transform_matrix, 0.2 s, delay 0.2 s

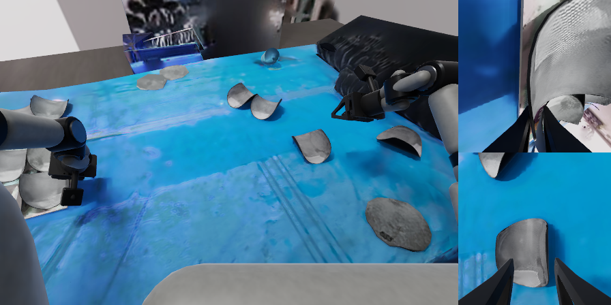R 608 -275 149, 55 36 -75, 24 -93 -27, 38. L 468 513 38, 16 67 -72, -37 72 58, 11. Base. Camera 64 58 549, 70 -1 -72, 0 -100 1
right matrix: 0.798 0.238 0.554 0.608 0.031 -0.934 0.356 -0.275 0.602 -0.267 -0.753 0.149; gripper: 0.038
left matrix: -0.913 -0.375 0.162 0.468 -0.176 0.720 0.671 0.513 -0.368 0.584 -0.724 0.038; gripper: 0.011
base: 0.000 0.000 0.000

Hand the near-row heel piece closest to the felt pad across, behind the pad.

right matrix: 0.734 0.405 0.545 0.597 0.153 -0.881 0.448 -0.235 0.662 -0.246 -0.708 0.177
left matrix: -0.917 -0.363 0.164 0.461 -0.170 0.729 0.663 0.490 -0.360 0.581 -0.730 0.077; gripper: 0.002
